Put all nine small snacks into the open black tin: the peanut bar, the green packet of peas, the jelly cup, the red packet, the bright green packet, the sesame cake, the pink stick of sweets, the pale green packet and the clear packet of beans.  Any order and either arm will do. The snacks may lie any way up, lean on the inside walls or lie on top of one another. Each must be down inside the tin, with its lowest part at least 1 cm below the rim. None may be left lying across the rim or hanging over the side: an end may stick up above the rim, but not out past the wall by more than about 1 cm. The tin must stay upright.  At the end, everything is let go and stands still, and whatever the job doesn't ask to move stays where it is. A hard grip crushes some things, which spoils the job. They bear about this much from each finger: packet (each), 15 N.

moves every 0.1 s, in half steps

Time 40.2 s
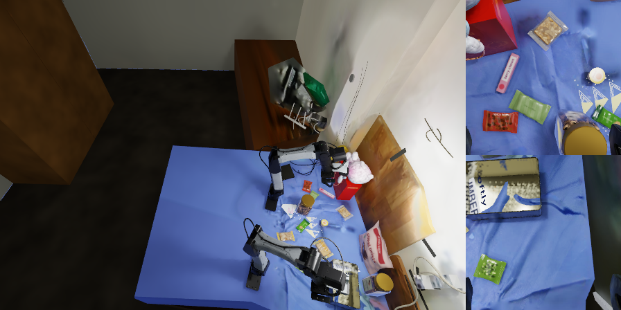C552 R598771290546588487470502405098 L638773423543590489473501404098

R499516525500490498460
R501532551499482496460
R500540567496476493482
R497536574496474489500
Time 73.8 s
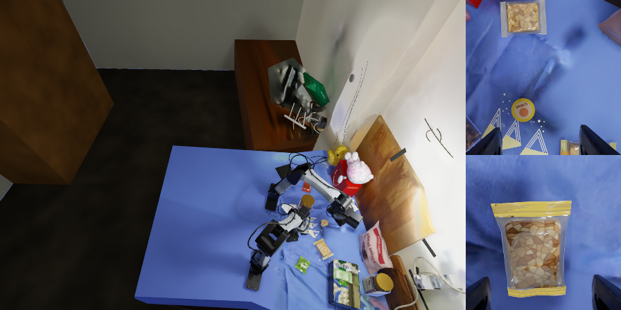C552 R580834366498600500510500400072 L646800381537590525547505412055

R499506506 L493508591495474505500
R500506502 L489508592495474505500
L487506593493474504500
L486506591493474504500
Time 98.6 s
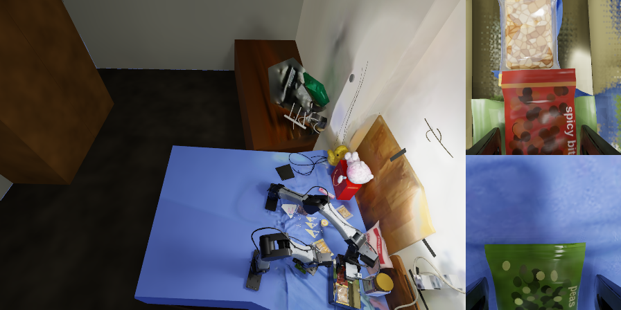C552 R599843329511598513579499439075 L645834313486588454403499526056

R493512497499502506500
R494510499
R498506498
R498504498
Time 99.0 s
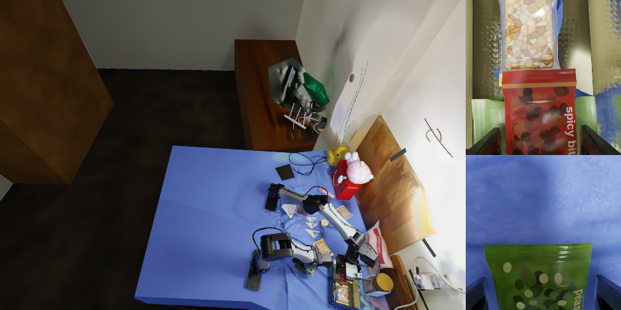C552 R599844329509599513579501438075 L645834313486587453403499526056

hold
hold
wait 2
R500500498500500500495 L495476517502496498500
R500500498500500500495 L492450532502492498500
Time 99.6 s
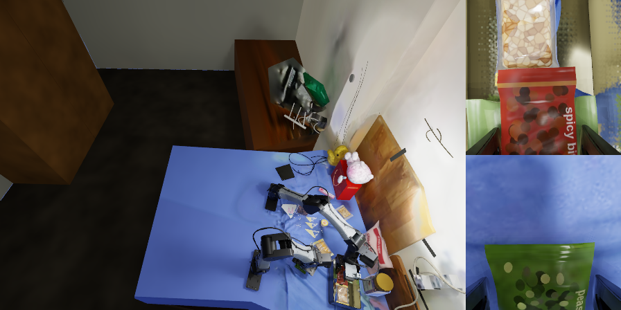C552 R598844329509599513579501438072 L644835314486588454404498526056

R502500498500500500494 L495420546501486494500
R500500500500500500494 L505396552500480492500
R500500500500500500494 L516390558499476488500
R502498500500500500494 L521394563501474487500
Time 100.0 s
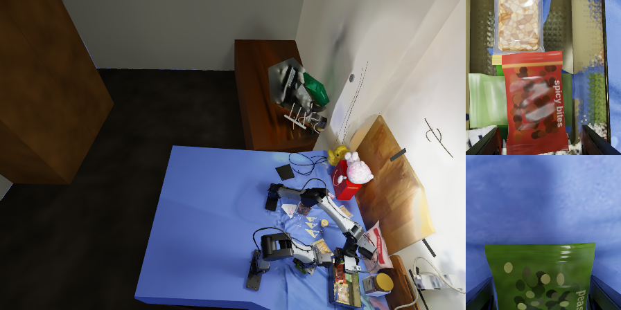C552 R598844329509599513579502438063 L643826322489588455402498520056

R502498500500500500494 L522416577506472489500
R502498500500500500494 L524434587508472490500
R502498500500498500495 L524446583506474491500
L526454584506476491500
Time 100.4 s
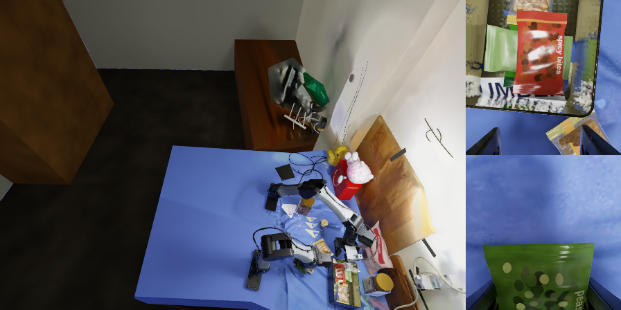C552 R598844329509599513579502438057 L645821334494591458400498509056

L526458586506476491500
L527460578506478491500
R520476498500498492500 L527464578506480489500
R540452494499498486500 L524468577506480489500
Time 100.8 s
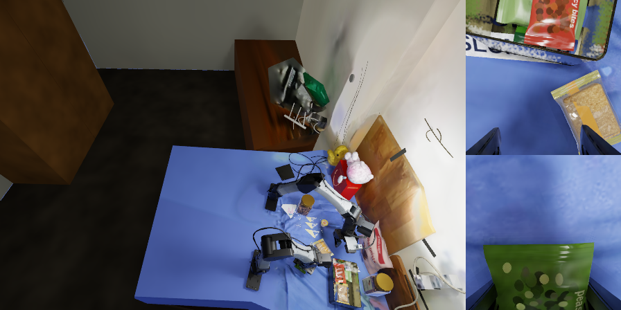C552 R598844329508599513579502438057 L648820346498592461400497499056

R542452495499498484500 L518468557504484489500
R548436484499494484500 L519466549504486489500
R543424471499492488500 L519468549504488489500
R550412465499490486500 L520470555504486489500
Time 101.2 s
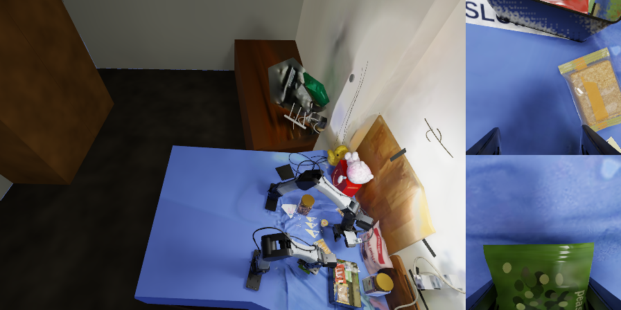C552 R603836327509599513580501439057 L650821354500593464400497493056

R557412461501488485500 L527472568504484489500
R557416459501484487500 L532474575506482489500
R558426457502484489500 L533476579508482488500
R560438457501482494500 L535476580508482488500
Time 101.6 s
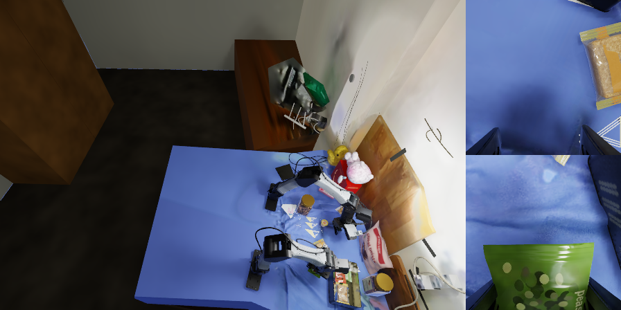C552 R610825320511598513582498443057 L653822364502594467401497484056

R562442454501480494500 L535476580508484488500
R564444454501480494500 L537476578508486488500
R567454449501480494500 L533478581510486488500
R570464446501478496500 L531480581512486489500
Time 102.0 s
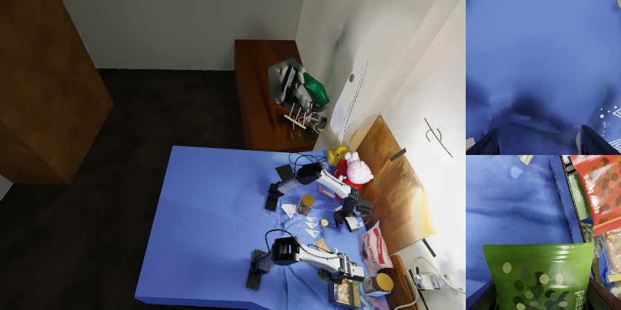C552 R619817313509599514586499449057 L659824376505595470403498475056

R568472447502480498500 L529480582512486489500
R568486447502480500500 L533482581512486491500
R573496448502480498500 L533484581515484493500
R571506448502480498500 L535486578515484495500
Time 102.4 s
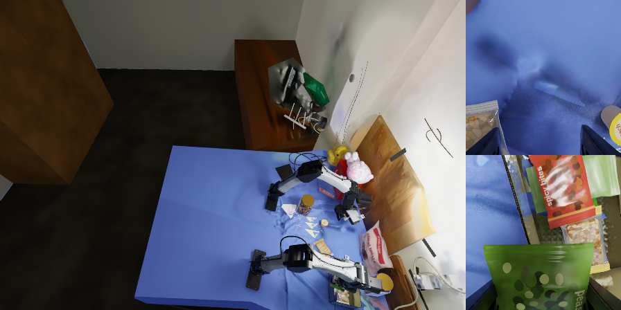C552 R631816303504599515590503457057 L664825389509597475406500465056

R563526452502480498500 L548492572516484499500
R556540455501478496500 L563498566516484499500
R547544460501480496500 L570504559516486499500
R531550471501482496500 L561506555513488501500
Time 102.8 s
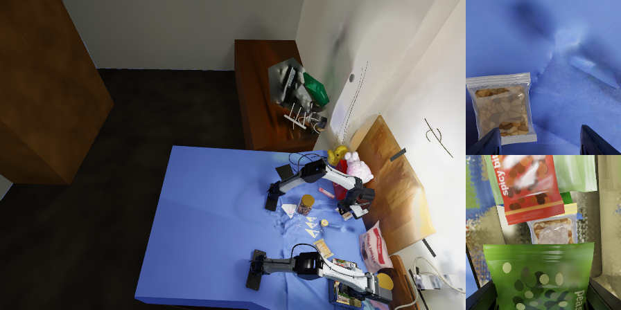C552 R639824296501599516594504466057 L672827398507598481410498457057

R518546480501486494500 L553504548510492500500
R509542486501488496500 L546502541508494498500
R496534493502492502500 L530496528507496496500
R493536495504494501500 L520498518507500496500
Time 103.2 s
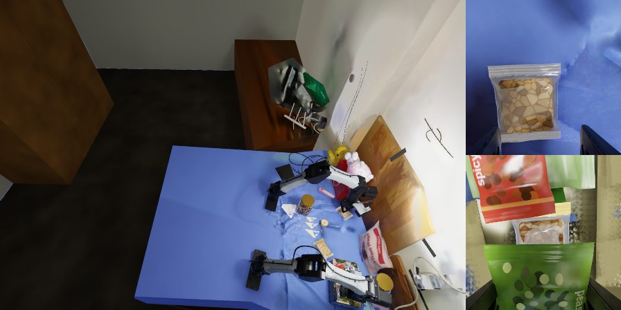C552 R641829294503599515596502471057 L677830403505598483411496454057

R493536495 L515502511505500495500
R491534496504496501500 L514506509505500495500
R493528495 L510508510505500495500
R493526497 L504512511506500499500
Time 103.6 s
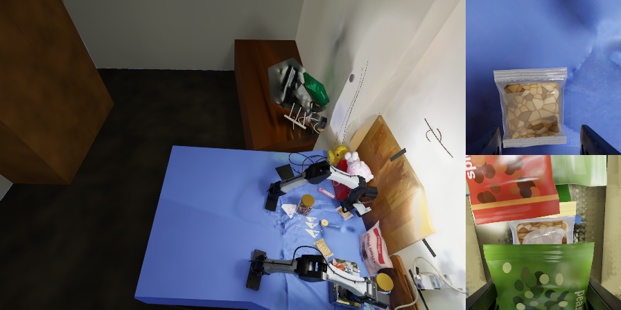C552 R641833294503599515596501473057 L678831403506598483411498454057

R493528497502496502500 L499518513506500501500
R491528498 L499520513506500501500
R493528497 L499520513506500501500
R493522497 L499514513506500501500
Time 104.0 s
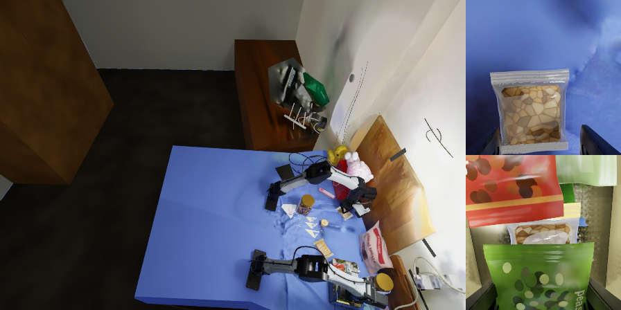C552 R641836294503599515597501474057 L678833403506598483411498454057

R493518497 L499508513506500501500
R493514497 L501504512506500499500
R493512497 L501504512506500499500
R495510497 L501504512506500501500
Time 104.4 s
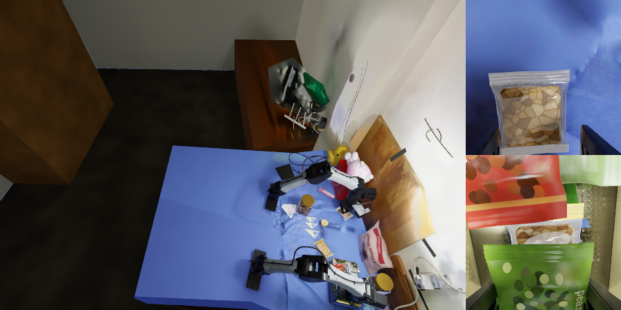C552 R641837294502599515597502474057 L678834403506598483411498454057

R495510497 L501502512506500501500
R495508497 L501500512506500499500
R496506499 L502498510
L499498506
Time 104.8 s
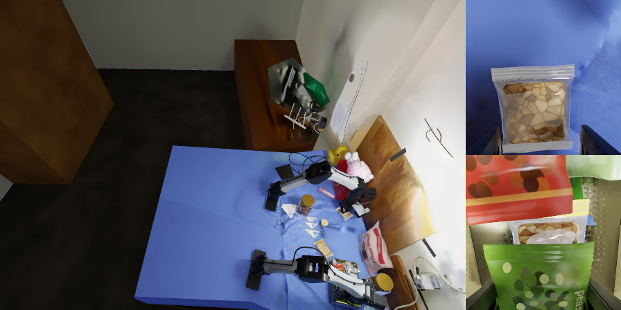C552 R640838293502599516597502474057 L678835404506599485411499454057

hold
hold
hold
hold
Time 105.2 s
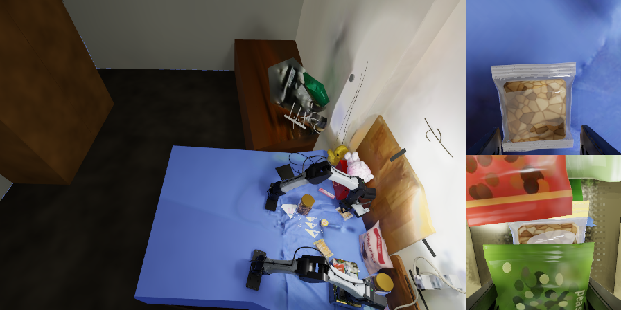C552 R640838294502599516597502474057 L678835405506599486411499454057

L500496498
L500496498
L502496498
R500502500500500500509 L502494498
R500500500500500500509 L502494498
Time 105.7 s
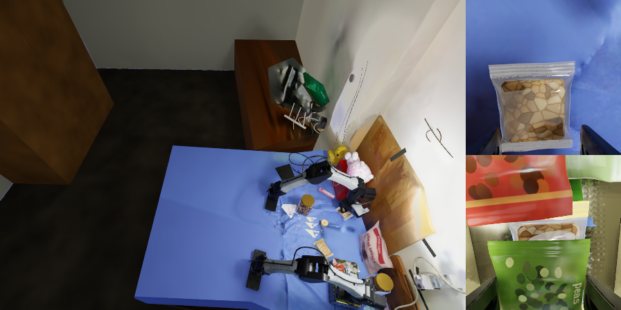C552 R640838294502599516597502474062 L678835405506599486411499454057

R500500500500500500505 L502494498
L502494498
L502494498
L502494498
R516480499499496496500 L502494498
R532460495498494492500 L502494498
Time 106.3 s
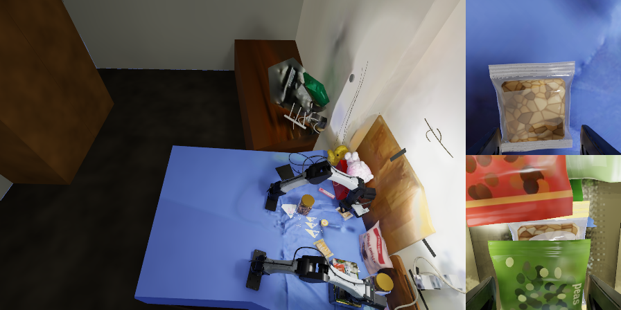C552 R640837294502599517597503475065 L678835405506599486411499454057

R541438502498488490500 L502494498
R539422512498484488500 L502494498
R529422531498478490500 L502494500
R522426544499474494500 L502494500
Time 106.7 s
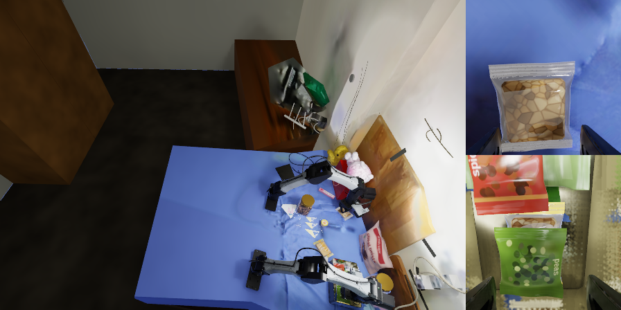C552 R643828293503599517598501479065 L678835405506599486411499454057

R518432564499470496500 L502496498
R518438574499470496500 L502496498
R513444579499470496500 L502496498
R509450580499470496500
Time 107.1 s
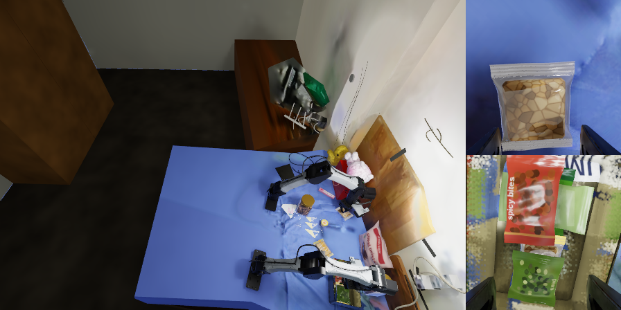C552 R644818305498598518600503496065 L678835405506599486411499454057

R497462584499470496500
R490472588499470496500
R482474588500472498500
R475466587499472494500
